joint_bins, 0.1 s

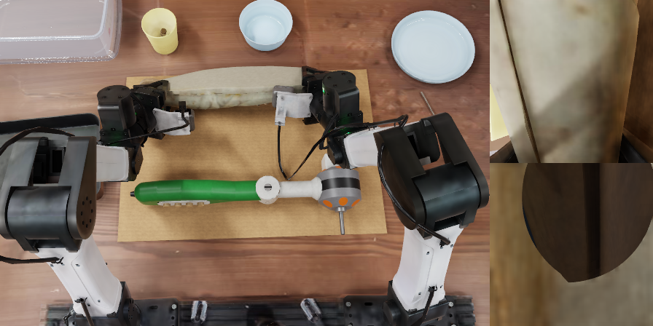R joints 17 119 49 39 -3 -80, 477 -107 47, 82 28 -51, 54 -3 84, 44. L joints -3 115 41 40 17 92, 452 191 46, 79 -32 -52, -54 2 -84, 49. Camera 14 20 917, 31 0 -95, -2 -100 -1

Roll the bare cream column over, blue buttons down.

128 128 128 128 128 128 0 128 129 128 129 128 128 22
